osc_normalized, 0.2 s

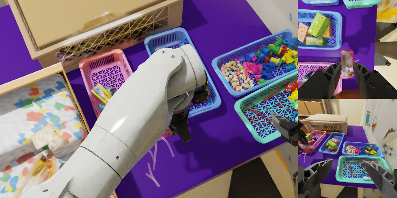R 262 -209 173, 81 12 -58, 15 -99 1, 79. L 340 37 102, 0 -7 -100, -100 -6 0, 24. Camera 66 187 869, 42 -14 -90, -33 -94 -1

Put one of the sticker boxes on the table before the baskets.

[0.000, 0.000, 0.000, 0.000, 0.000, 0.000, -1.00, -0.251, -0.032, -0.147, 0.072, 0.001, -0.021, 0.49]
